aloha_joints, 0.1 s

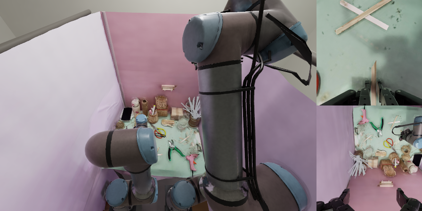R joints -73 -77 -48 -120 81 18, 370 -237 720, 46 -2 -89, 3 100 -1, 88. L joints -83 -97 -137 -37 90 -28, 395 81 18, 1 0 -100, -57 82 0, 16. Camera -127 -34 987, 70 0 -71, 2 -100 1
[-1.455, -1.687, -2.389, -0.642, 1.570, -0.483, 0.19, -1.266, -1.343, -0.831, -2.090, 1.414, 0.306, 1.00]

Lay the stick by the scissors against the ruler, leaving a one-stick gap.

[-1.455, -1.696, -2.394, -0.630, 1.570, -0.480, 0.19, -1.266, -1.343, -0.831, -2.090, 1.414, 0.306, 1.00]
